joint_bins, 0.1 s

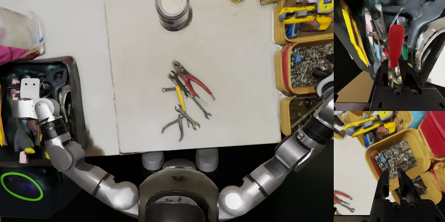R joints -75 -63 8 56 13 80 31, 342 -404 172, 48 -18 -86, -35 -94 0, 17. L joints -69 72 -51 51 18 71 -76, 235 466 143, -6 41 -91, -1 -91 -41, 20. Camera 292 -7 874, -9 6 -99, 0 -100 -6

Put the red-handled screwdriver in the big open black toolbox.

128 128 128 128 128 128 128 55 132 125 133 129 126 128 134 0
